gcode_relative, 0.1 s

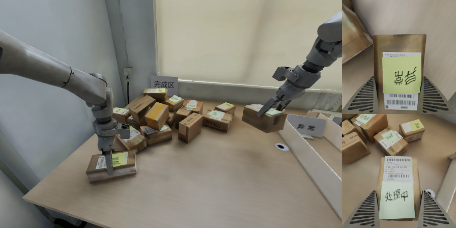R 626 -459 257, 31 9 -95, 30 -95 0, 112. L 502 307 61, -2 9 -100, -97 -24 0, 115. Base. Camera 43 26 595, 86 -1 -51, -1 -100 0

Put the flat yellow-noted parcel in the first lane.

T1 G91 G1 X0.0 Y0.0 Z0.0 A0.0 B0.0 C0.0 S74.4
T2 G91 G1 X-5.6 Y1.8 Z0.8 A0.0 B0.0 C0.0 S107.1
